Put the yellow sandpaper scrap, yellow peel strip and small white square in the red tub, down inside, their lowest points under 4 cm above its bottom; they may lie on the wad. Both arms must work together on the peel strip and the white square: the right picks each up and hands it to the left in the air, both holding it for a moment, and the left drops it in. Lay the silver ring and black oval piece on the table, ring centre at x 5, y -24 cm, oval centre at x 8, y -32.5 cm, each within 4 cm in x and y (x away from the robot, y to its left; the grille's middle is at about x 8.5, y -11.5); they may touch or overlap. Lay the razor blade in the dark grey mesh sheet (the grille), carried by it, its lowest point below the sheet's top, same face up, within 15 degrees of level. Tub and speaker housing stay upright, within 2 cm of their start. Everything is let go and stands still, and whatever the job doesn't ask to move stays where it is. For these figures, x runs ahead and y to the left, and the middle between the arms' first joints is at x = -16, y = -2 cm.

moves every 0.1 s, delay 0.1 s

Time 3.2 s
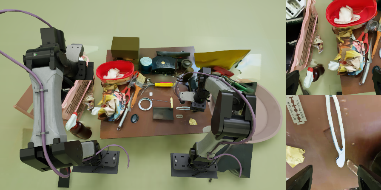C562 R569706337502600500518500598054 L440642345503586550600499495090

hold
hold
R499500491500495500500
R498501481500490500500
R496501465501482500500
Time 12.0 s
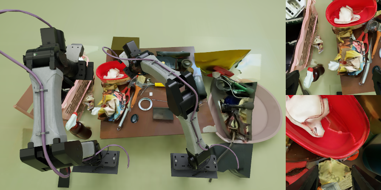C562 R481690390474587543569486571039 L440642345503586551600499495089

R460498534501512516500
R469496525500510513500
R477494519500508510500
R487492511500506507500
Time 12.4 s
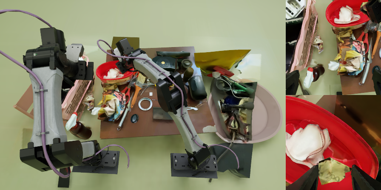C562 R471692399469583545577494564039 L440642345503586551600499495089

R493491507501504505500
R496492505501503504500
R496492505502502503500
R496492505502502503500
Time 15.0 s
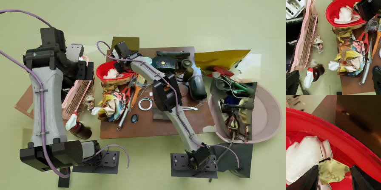C562 R467699403466581548579497561039 L440642345503586551600499495089

R502510498499500499510
R502508498499500499505
R501506498
R502506498
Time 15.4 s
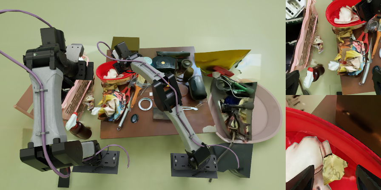C562 R467700403466581548579497561050 L440642345503586551600499495089

R501505498
hold
R501489499
R502480497
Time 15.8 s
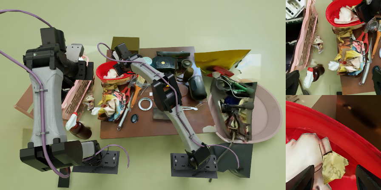C562 R468702402467582547579497561050 L440642345503586551600499495089

R508459491
R513438485
R532438470495508500500
R549446458489516500500
R563476449483524498495
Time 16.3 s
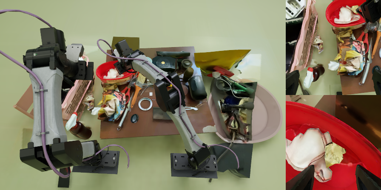C562 R474691394469585543581500558050 L440642345503586551600499495089

R567502449480530496495
R570523451478533495494
R570529453478535494494
R564522458482531495494
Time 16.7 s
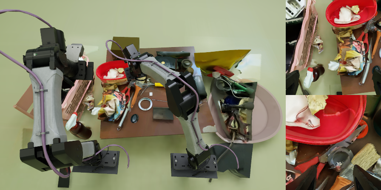C562 R493698378485595529594505533041 L440642345503586551600499495089

R557511463487528495494
R549505468491524496494
R545505470492523495494
R534509480495517496494
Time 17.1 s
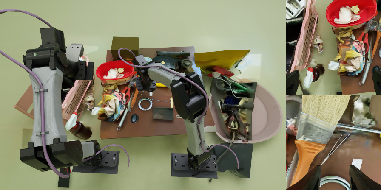C562 R508707366496598517600503509032 L440642345503586551600499495089

R525512490497513497500
R515511499500508498500
R509509505502505499500
R507505505502503499500
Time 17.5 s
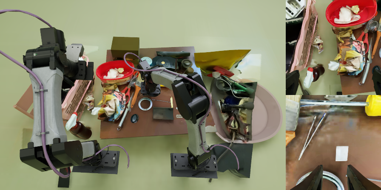C562 R512711364498599515600502501029 L440642345503586551600499495089

R508504503500503498500
R510503501499503498500
R510503499498503497500
R510502499498502497500
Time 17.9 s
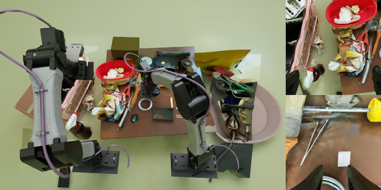C562 R512712364497599517600503500029 L440642345503586551600499495089

R510502498498502497500
R509502498498502497500
R507501498
R504501497
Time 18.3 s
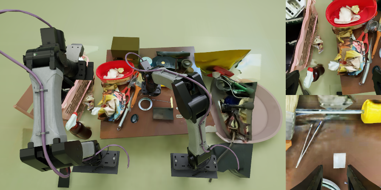C562 R514713364500599515600501498029 L440642345503586551600499495089

R502500498
hold
R499498501
R499498501
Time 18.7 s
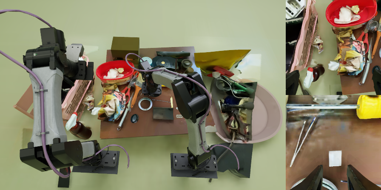C562 R515713364501599514600500498029 L440642345503586551600499495089

R498498502
R498498502
R498498502
R498498502
R499498502
R499499501
hold
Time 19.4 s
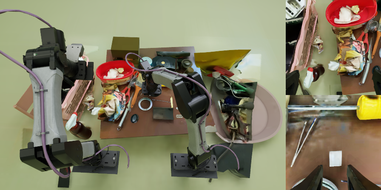C562 R515712364501599515600500498029 L440642345503586551600499495089

hold
R500503501
R501507502
R501509503
R501511503
R501511501
R501510500
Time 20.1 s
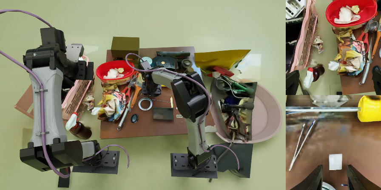C562 R514714365500599515600500497029 L440642345503586551600499495089

R502509498
R503510496
R503510495
R503508495
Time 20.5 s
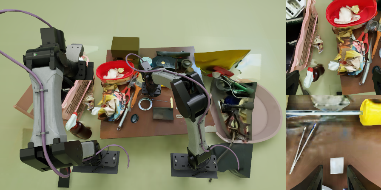C562 R514715365500599516600500497029 L440642345503586551600499495089

R503507496
R503507496
R503507496499499500495
R503506496499499500495
